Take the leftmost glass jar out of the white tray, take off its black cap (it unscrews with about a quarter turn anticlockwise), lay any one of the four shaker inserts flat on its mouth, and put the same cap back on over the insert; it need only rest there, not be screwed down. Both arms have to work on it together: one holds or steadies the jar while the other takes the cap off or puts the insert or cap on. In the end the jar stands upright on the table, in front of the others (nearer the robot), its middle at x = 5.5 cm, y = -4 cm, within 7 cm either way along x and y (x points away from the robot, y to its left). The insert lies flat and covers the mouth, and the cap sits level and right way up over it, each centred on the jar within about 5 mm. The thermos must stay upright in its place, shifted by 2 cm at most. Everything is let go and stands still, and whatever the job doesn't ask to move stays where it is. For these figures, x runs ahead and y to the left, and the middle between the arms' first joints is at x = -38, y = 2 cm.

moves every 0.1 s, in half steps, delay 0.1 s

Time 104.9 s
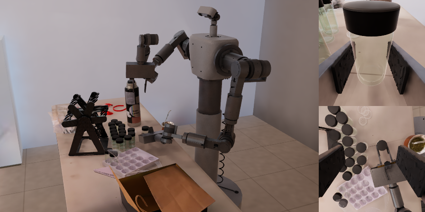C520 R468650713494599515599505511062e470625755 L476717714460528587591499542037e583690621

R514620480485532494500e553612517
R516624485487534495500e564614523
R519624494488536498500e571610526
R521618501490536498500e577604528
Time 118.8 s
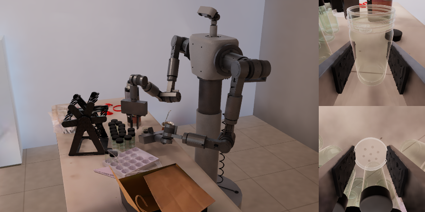C520 R463707721500600498595499469036e506673768 L476718713460529587591499542036e583690621

R517472489502490501500e488490493
R503494499
hold
hold
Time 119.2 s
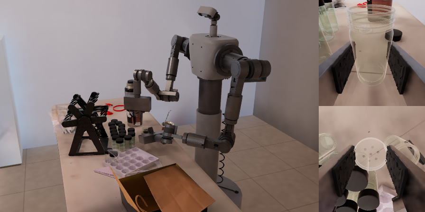C520 R465703719500600499597500474036e503670766 L476718713460529587591499542036e583690621

hold
R521492482499490502500e496498501
R568482459499470502500e487496502
R580484461502464501500e485494501
R543492482502482501500e492496499
R508500496
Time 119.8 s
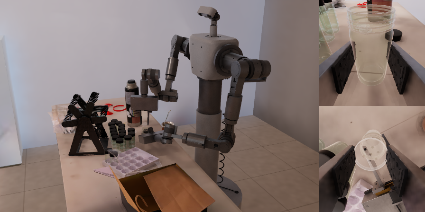C520 R476700713499600499600500491036e501670767 L476718713460529587591499542036e583690621

hold
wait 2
R500504500e504502499
R500516500e518508498
R500520500e522510497
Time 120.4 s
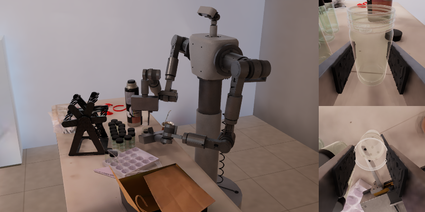C520 R476701713499600499600501491036e501670767 L476718713460529587591499542036e583690621

R502510501e511504498
hold
hold
hold
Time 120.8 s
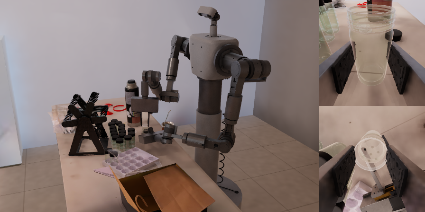C520 R476703713499600500600501491036e504671767 L476718713460529587591499542036e583690621

hold
R501508498e506502500
R503520499e520508499
R504522499e522510499
R503512499e511504500
hold
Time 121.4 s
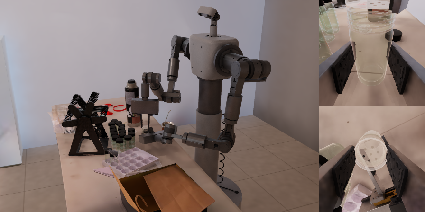C520 R476706713499600500600501491036e506673767 L476718713460529587591499542036e583690621

hold
hold
hold
R500500500500500500525
R499500502500500500525
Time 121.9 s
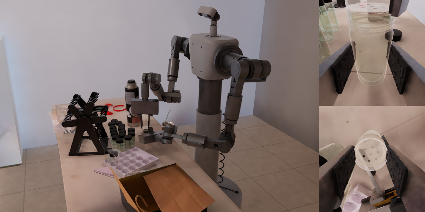C520 R476706713499600500600501491050e507673767 L476718713460529587591499542036e583690621

R500500500500498500511
hold
hold
hold
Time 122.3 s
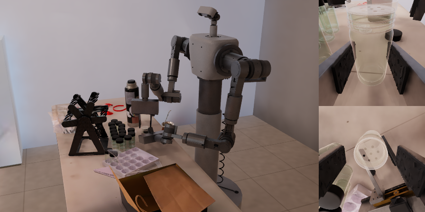C520 R476706713499600499600501491060e508673767 L476718713460529587591499542036e583690621

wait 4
R500504506e506504502
R496512522496500499500e522516510
R494526545494500498500e543530522
R495538571e561538531
R498544593e572540535
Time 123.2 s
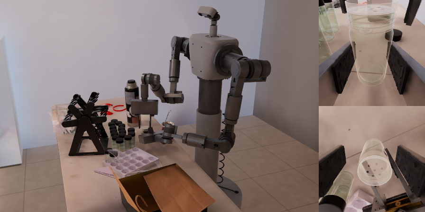C520 R475710719499600497600500493060e513677770 L476718713460529587591499542036e583690621

R504546606e578538537
R510544608504502499500e574532536
R512536594506504500500e560524528
R511522562e538514518
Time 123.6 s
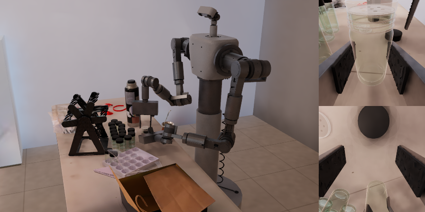C520 R476719743499600499600501492060e527684776 L476718713460529587591499542036e583690621

R506510525e516506508
R501502504
hold
hold
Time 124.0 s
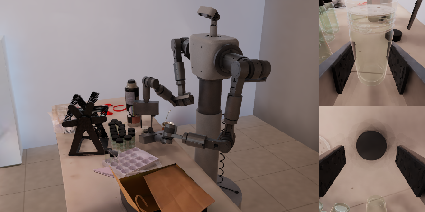C520 R477720746499600499600501491060e531685778 L476718713460529587591499542036e583690621

hold
R500518500e512502502
R501550503e534506506
R505558504e538506507
R505532504e522502504
R502508501
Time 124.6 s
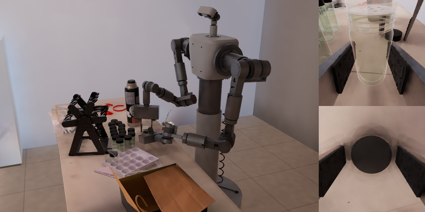C520 R477729747499600500600501491060e536686779 L476718713460529587591499542036e583690621

hold
hold
hold
R500500500500500500475
R500500500500500500475
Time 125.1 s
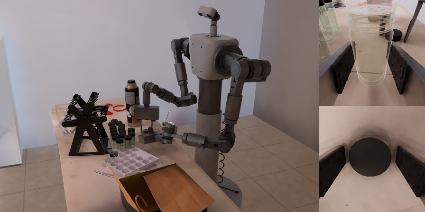C520 R477729747499600500600501491053e536686779 L476718713460529587591499542036e583690621

R500500500500500500490
R500500500500500500492
R500500500500500500492
R500500500500500500492
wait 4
R497484480498500499490e481496493
R488444434494498498490e439484475
R478400398494494498490e394466457
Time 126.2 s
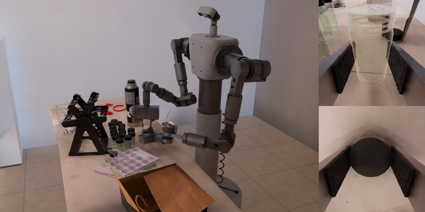C520 R477726743500600499600500491044e533685778 L476718713460529587591499542036e583690621

R478378398497490501490e376450448
R483386424503490503490e389446455
R488422457507494505490e424458468
R493466485e469480486
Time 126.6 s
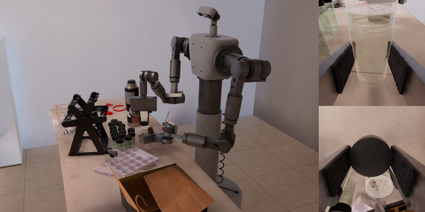C520 R474704725500600498600500496044e513677769 L476718713460529587591499542036e583690621

R499494497
R499500502
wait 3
R504498484e492496497
R512496451498506499490e475486493
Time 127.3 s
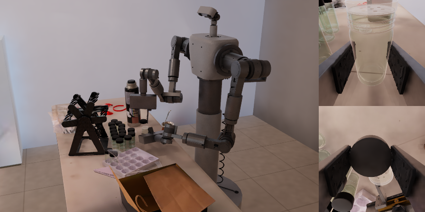C520 R473702723499600499600501496044e508674768 L476718713460529587591499542036e583690621

R518498434500508500490e463478491
R517500449500506500490e469480493
R508500479e486490497
hold
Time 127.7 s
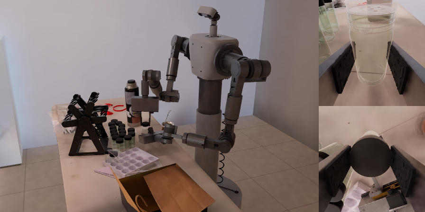C520 R477702713500600499600500491044e503671766 L476718713460529587591499542036e583690621

hold
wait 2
R500510500e509504499
R500534500e527514501
R500540500e531516503
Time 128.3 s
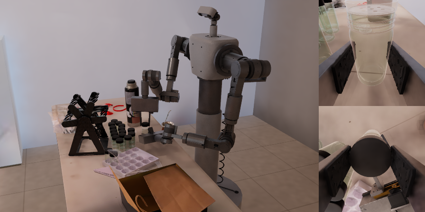C520 R476703713499600499600501491044e504671767 L476718713460529587591499542036e583690621

R502522501e517508500
R502506501
R500500500
hold
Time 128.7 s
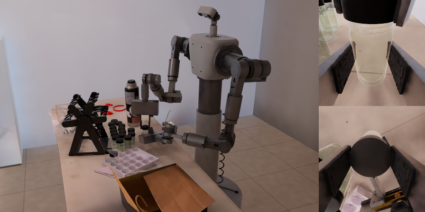C520 R476708713499600499600501491044e508673767 L476718713460529587591499542036e583690621

hold
R500500500500500500517 L500500500500500500524
R501500498500500500517 L502500501500500500524
R500500500500500500507 L502500501500500500511
hold
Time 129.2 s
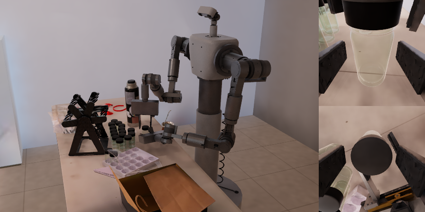C520 R476708713499600499600501491061e507673767 L476717713460528587591499542060e583690621

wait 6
R501478498e486490493
R501438498e461472484
R498428499e457468482
R496462501e476482489
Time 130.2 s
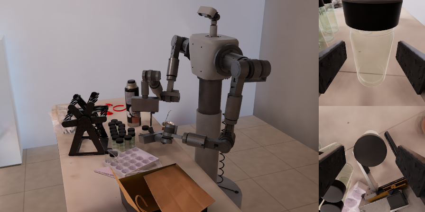C520 R477700713500600499600500491061e504671766 L476717713460528587591499542060e583690621

R498492499
hold
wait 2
L508486471e513500475
L532458424e536498426
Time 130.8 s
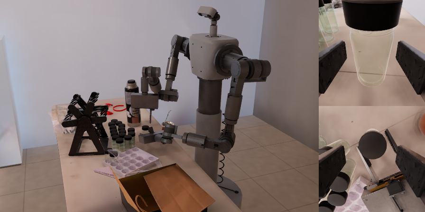C520 R476697713499600499600501491061e501669765 L476716713460528587591499542060e584690619

L539452416e541494413
L525478456e524496453
L508496490
hold
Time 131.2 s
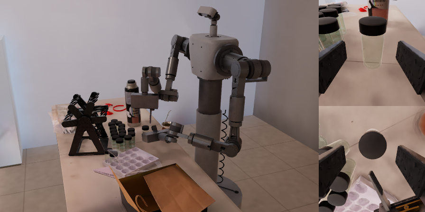C520 R476697713499600499600501491061e501669765 L482709701460528587591500542060e589689608

hold
hold
hold
hold
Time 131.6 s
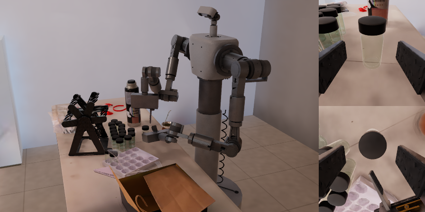C520 R476697713499600499600501491061e501669765 L482709701460528587591500542060e589689609

hold
hold
hold
hold
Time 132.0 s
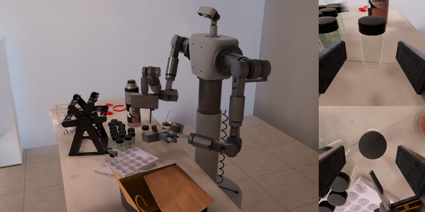C520 R476697713499600499600501491061e501669765 L482709701460528587591500542060e589689609

hold
hold
hold
hold
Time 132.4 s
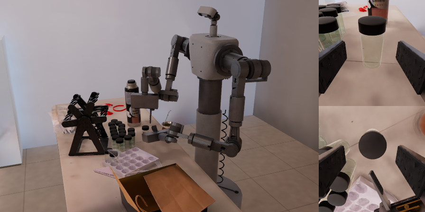C520 R476697713499600499600501491061e501669765 L482709701460528587591500542060e589689609

done
